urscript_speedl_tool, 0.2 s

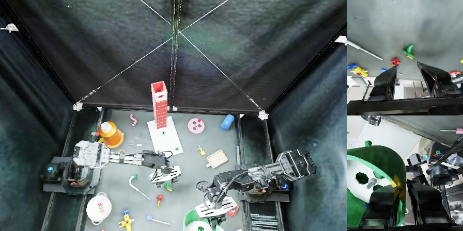R 187 904 -20, 0 80 -60, 95 18 25, 4. L 9 1156 167, 9 96 -26, 96 -1 29, 50. Camera 1226, 4 90 44, 100 -4 0

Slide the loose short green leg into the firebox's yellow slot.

speedl(in_tool([0.000, 0.000, 0.000, 0.00, 0.00, 0.00]), a=5) # right
rq_move(255) # right
speedl(in_tool([0.012, 0.005, 0.012, 0.04, 0.17, -0.69]), a=5) # left
rq_move(50) # left
